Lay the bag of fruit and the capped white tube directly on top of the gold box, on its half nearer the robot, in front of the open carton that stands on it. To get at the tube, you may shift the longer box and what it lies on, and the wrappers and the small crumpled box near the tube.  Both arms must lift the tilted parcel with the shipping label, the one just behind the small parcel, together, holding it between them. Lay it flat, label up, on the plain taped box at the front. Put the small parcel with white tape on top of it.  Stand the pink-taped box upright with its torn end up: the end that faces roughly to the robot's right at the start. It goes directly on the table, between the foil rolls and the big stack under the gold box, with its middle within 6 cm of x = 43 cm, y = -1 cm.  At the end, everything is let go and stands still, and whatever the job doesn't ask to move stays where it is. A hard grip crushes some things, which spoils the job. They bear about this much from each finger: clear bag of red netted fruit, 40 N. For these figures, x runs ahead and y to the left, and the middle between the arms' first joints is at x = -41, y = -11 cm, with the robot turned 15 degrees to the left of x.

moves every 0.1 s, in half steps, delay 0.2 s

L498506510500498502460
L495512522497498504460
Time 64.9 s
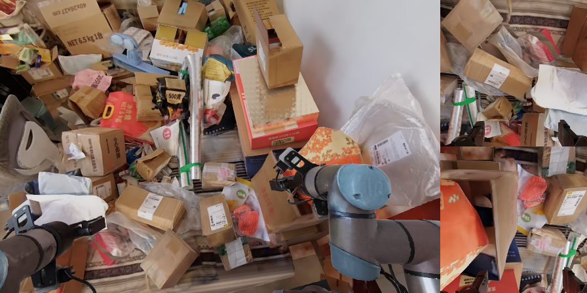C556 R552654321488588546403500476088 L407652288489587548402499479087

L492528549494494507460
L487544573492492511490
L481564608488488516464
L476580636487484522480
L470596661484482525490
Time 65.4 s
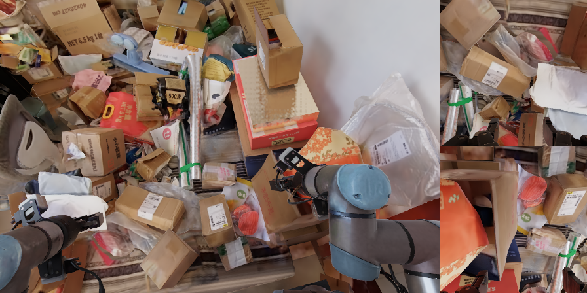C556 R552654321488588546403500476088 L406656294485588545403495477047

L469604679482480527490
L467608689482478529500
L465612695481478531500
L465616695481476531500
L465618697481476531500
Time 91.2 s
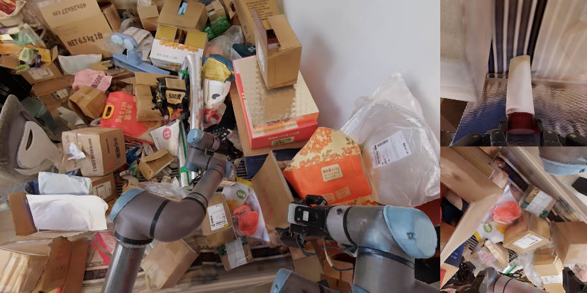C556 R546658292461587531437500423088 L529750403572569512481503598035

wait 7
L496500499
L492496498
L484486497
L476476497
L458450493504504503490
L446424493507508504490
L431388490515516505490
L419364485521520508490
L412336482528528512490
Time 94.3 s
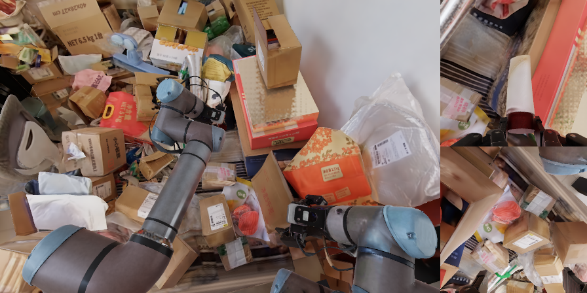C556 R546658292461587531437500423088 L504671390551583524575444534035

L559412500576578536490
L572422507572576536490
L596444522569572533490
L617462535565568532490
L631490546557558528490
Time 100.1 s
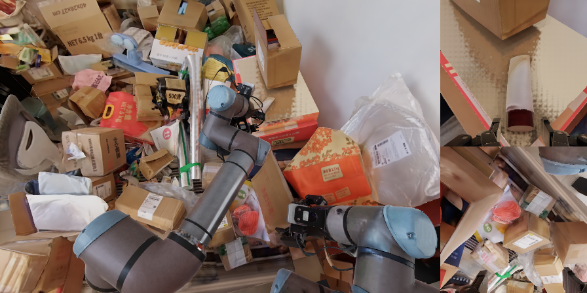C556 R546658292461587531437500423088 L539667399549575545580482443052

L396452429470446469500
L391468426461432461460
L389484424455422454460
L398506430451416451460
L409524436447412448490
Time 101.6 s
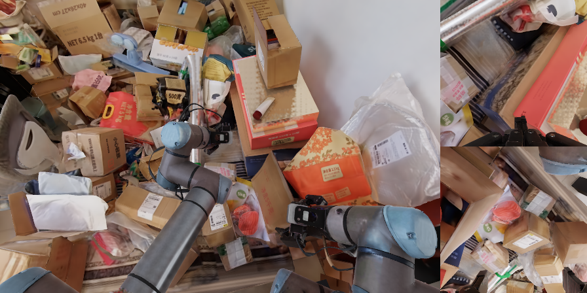C556 R546658292461587531437500423088 L504679372544576548536436568000

L478622438447408448500
L480626439447410448500
L485642444449412449500
L491654447451414451500
L499674455453420453500
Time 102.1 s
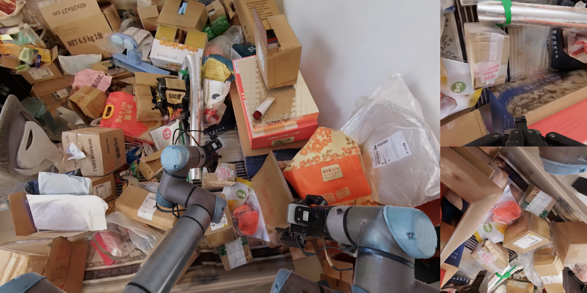C556 R546658292461587531437500423088 L500697363542578547482456588000

L504688460456424456500
L509682469461434461500
L512672474466442466500
L510638482473456474500
L509610486480466479500
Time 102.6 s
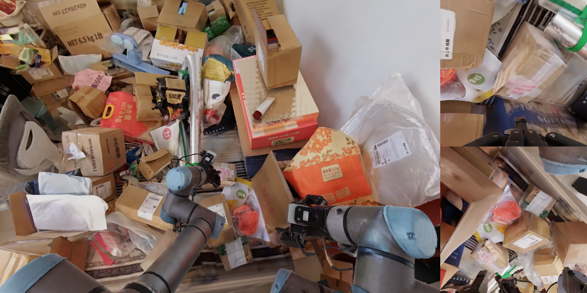C556 R546658292461587531437500423088 L500723358542579546441485579000

L506572491486478487500
L506544493491488492500
L505524495496494497500
L505512497
L505508497
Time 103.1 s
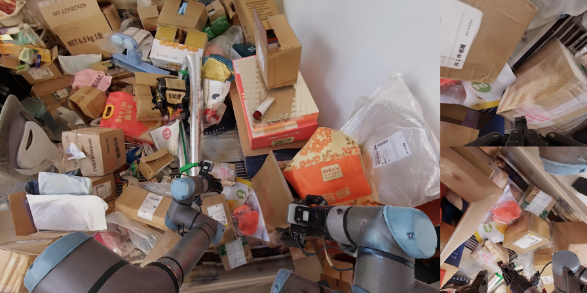C556 R546658292461587531437500423088 L501736356542579545429497571000

L502504498
L502504498
hold
hold
hold
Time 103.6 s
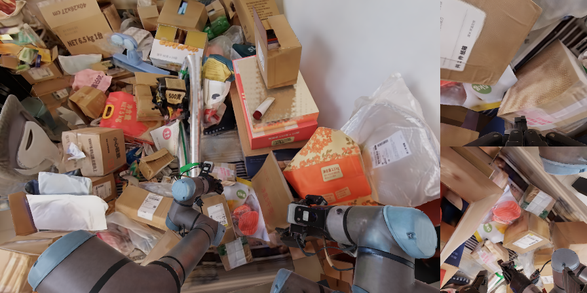C556 R546658292461587531437500423088 L501737356541579545429497570000

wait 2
L500510502495496497500
L500522502491494494500
L499548504482488490500
L499572506474482486500
L500588508474482486500
L500598508476484489500
L500590520483488492500
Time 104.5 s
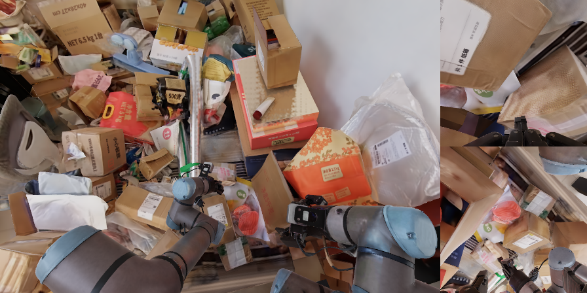C556 R546658292461587531437500423088 L501743356543581541426506567000

L502578531489492496500
L503556552495496497500
L504536570
L505520585
L505512595
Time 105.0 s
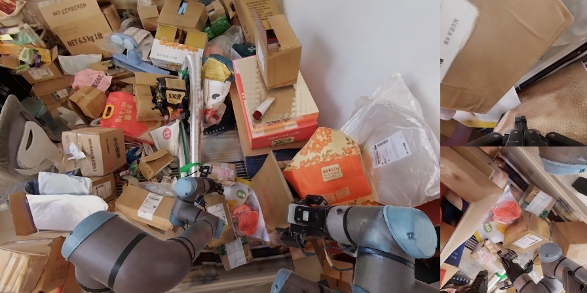C556 R546658292461587531437500423088 L502755360543582537423513562000

L504506599
L502502598
L506498577
L510496557502502500500
L530492533508506502500
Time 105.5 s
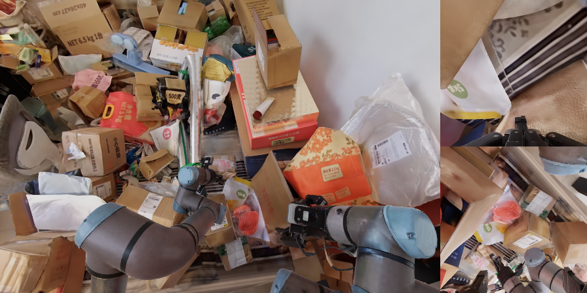C556 R546658292461587531437500423088 L503757374543582537423513562000

L548488514514508503500
L568484508520512502500
L586482508526516503500
L578484506524514503500
L568488506520512502500
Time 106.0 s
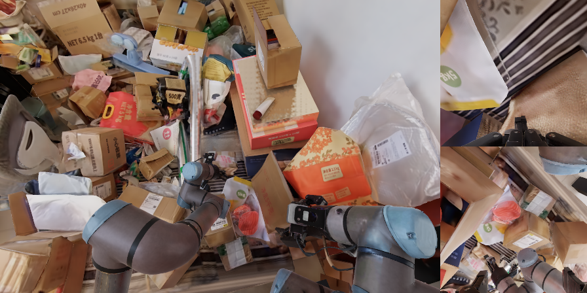C556 R546658292461587531437500423088 L509755378544580540425508566000

L548490506514508501500
L530494504508506502500
L518496504506504501500
L509498504
L504498503
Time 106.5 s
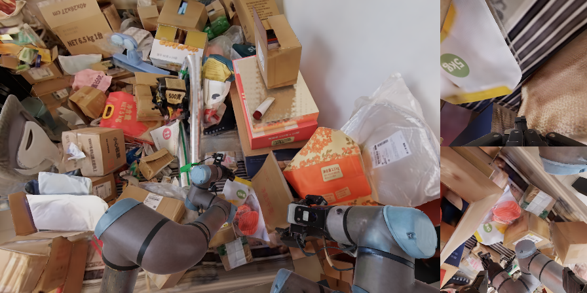C556 R546658292461587531437500423088 L517754379545577544429502570000

hold
hold
hold
L505500507
L507500514
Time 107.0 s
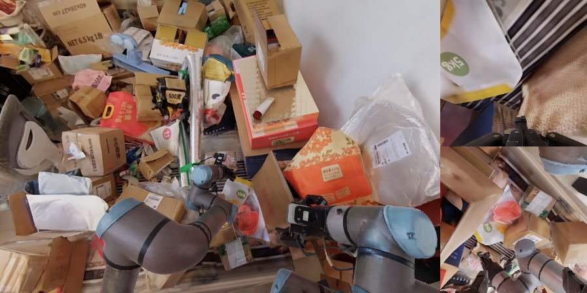C556 R546658292461587531437500423088 L518753379546577545429501571000

L514500531
L521502547
L525502567
L526502581
L522502592
L516502599
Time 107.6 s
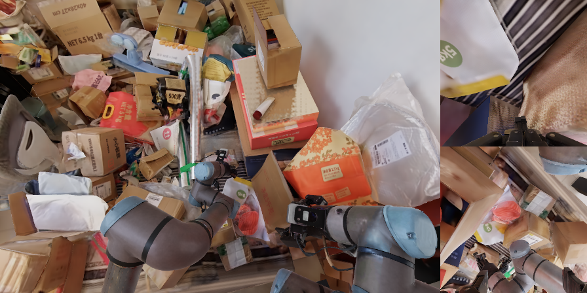C556 R546658292461587531437500423088 L521753385546577545429501571000

L507500602
L501500604
L490500604498500502500
L482502605499498506500
L475502599498498510500
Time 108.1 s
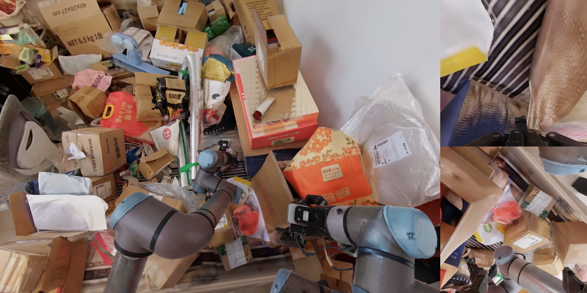C556 R546658292461587531437500423088 L523753401546577545429501571000

L470502594499498516500
L470502577499500516500
L473502560499500514500
L480502539500500510500
L485502523501500506500
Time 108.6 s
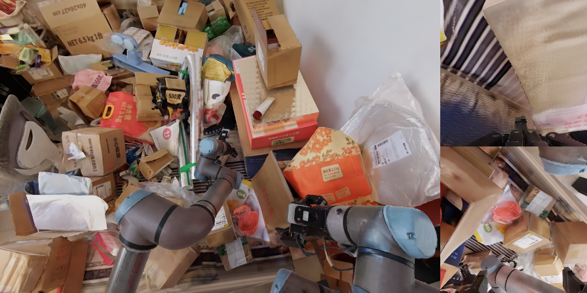C556 R546658292461587531437500423088 L520753414541580545429496570000

L489502512
L492502507
L493502503
L494502501
L494502501
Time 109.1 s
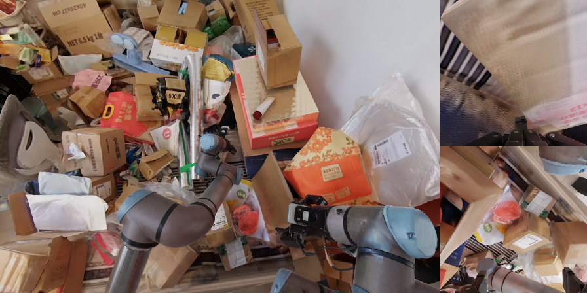C556 R546658292461587531437500423088 L519753417539580545429494571000

L496502501
hold
hold
hold
hold
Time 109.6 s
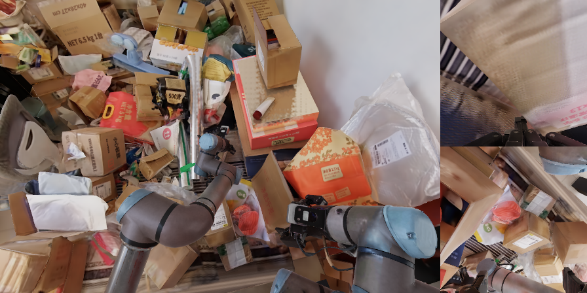C556 R546658292461587531437500423088 L518754417538581545429494570000

hold
L499498506
L496498511500500502500
L486498528501500506500
L475498542500500510500
L472498547500500512500
L469498549501500515500
L479484530500496510500
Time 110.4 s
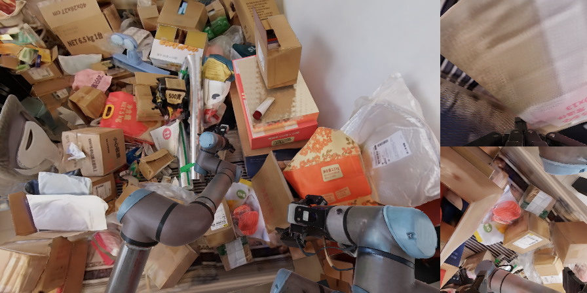C556 R546658292461587531437500423088 L516754421536582545429492570000

L487470514499492506500
L486444477496474499540
L481420445493456494540
L457408403490434488540
L430412373487416483540
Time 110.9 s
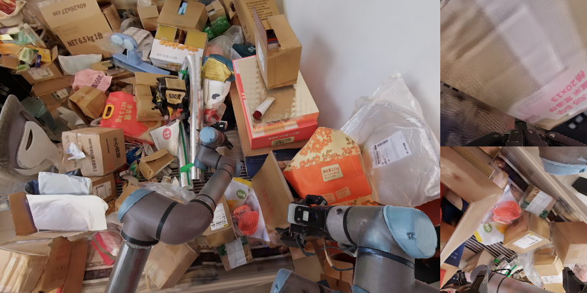C556 R546658292461587531437500423088 L513750423530583546425491566000

L404430355486408481530
L387448348486406481515
L394466370489420483505
L410476391490436488505
L439484428496458491500
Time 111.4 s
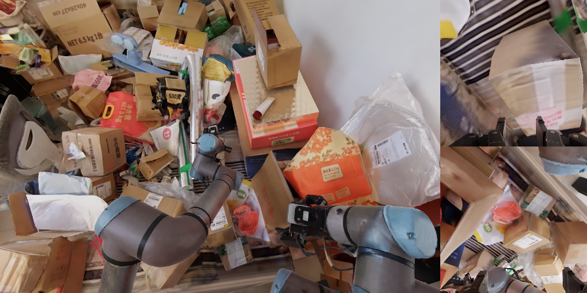C556 R546658292461587531437500423088 L500740404516585550404502528044

L464490456497474495500
L483492476498486498500
L492494488500494498500
L499494494
L501496496
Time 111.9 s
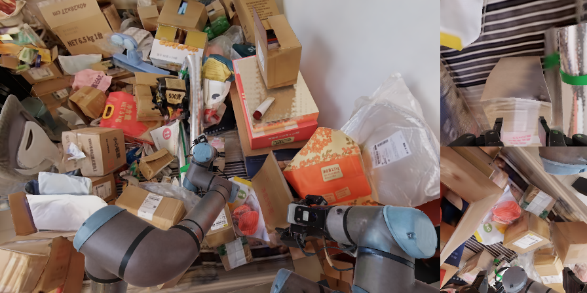C556 R546658292461587531437500423088 L493738395510586550401506510045

L502494498
L502496498
hold
hold
hold
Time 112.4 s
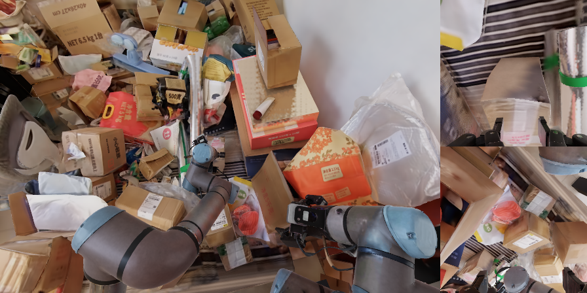C556 R546658292461587531437500423088 L493738395510586550401506509045

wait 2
L501508506
L504516511
L508532520500498500500
L510550529
L509552526500496500500
L507552524
L505542515
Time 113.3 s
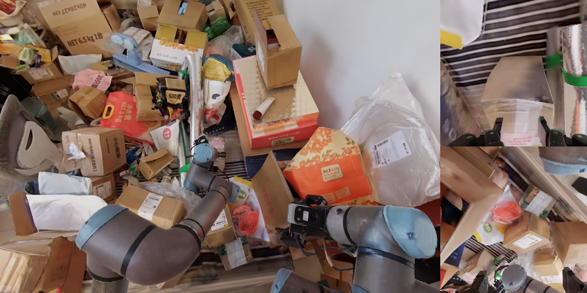C556 R546658292461587531437500423088 L494741397510586551401506509045

L504532509
L503522505
L502514502
L500508502
L500506502
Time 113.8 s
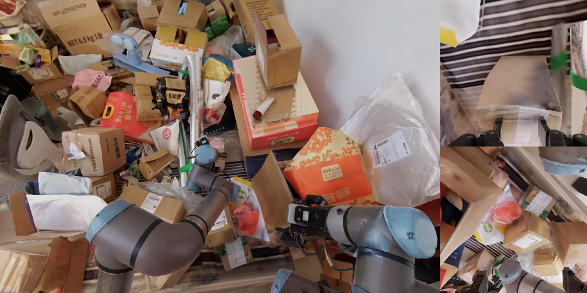C556 R546658292461587531437500423088 L494746399509586551401506508045

L500504502
hold
L498502498
L499502496
L499500487
L498500479500498502500
L499498465
L499494455
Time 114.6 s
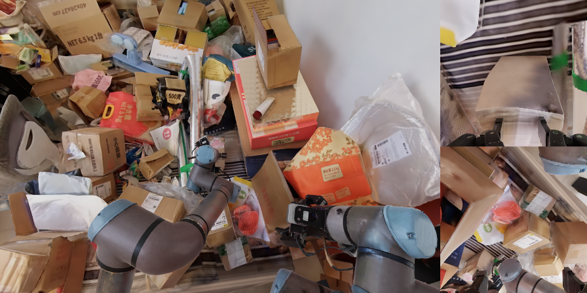C556 R546658292461587531437500423088 L494747399509586551400506508045

L498496440500496502500
L498498432
L499502424
L498508420500496502500
L499512418
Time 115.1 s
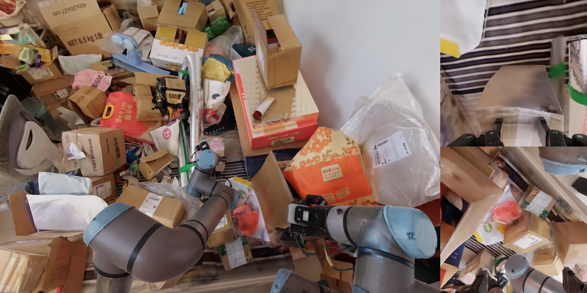C556 R546658292461587531437500423088 L494746391508585551400505506045

L499516418
L497520418
L497524418
L497528418
L498530420
